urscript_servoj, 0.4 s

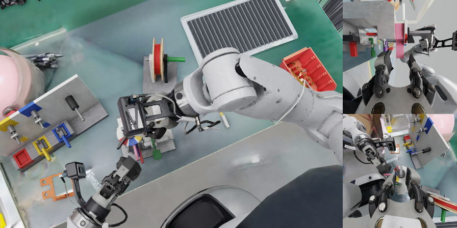R joints -57 -57 62 -123 -32 -17 70, 386 -12 260, 31 76 -57, 93 -37 0, 26. L joints 78 -43 -50 -104 -38 -17 -36, 333 39 192, 28 -96 0, -1 0 100, 41. Camera 224 2 891, 20 -16 -97, -62 -78 0
servoj([-0.9923, -0.9923, 1.0769, -2.1400, -0.5545, -0.2995, 1.2159]) # right
rq_move(200) # right
servoj([1.3576, -0.7579, -0.8727, -1.8134, -0.6662, -0.2931, -0.6229]) # left
rq_move(167) # left

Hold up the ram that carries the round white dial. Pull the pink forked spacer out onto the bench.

servoj([-0.9728, -1.0036, 1.0227, -2.1013, -0.5866, -0.3035, 1.1711]) # right
rq_move(255) # right
servoj([1.3255, -0.8169, -0.8468, -1.7940, -0.6431, -0.2607, -0.6053]) # left
rq_move(255) # left
